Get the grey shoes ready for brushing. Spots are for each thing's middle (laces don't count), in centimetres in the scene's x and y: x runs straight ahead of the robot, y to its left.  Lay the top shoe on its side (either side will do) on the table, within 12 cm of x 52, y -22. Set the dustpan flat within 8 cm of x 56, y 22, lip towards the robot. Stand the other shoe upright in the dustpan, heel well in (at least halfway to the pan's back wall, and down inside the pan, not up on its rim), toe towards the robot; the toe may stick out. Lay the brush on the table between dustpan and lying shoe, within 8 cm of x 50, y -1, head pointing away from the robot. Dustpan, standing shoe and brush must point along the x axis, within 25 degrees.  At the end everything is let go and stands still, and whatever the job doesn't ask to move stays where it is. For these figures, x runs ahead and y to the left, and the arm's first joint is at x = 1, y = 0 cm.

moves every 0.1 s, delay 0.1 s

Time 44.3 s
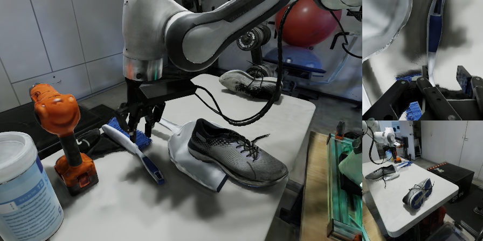C533 R475593367491599493427489433045e596496388

R505502502504503497500
R504502500503502498500
R502502500502501499500
R502501500
hold
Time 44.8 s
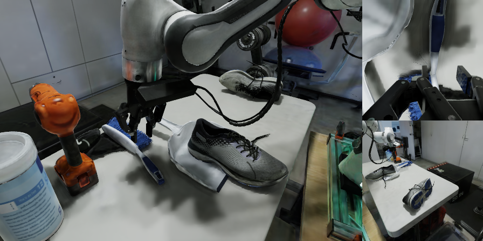C533 R476593367493600497425493434045e596496386

hold
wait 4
R500506501
R499512502
R497526503499501500500
R495539504498501501500
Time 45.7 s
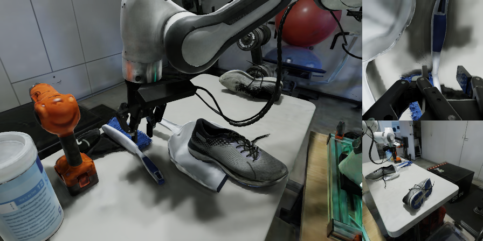C533 R476594368494600497425494435045e595497386

R493544503
R492543501498500503500
R493536499499500503500
R494528497499500503500
R494519496499500503500
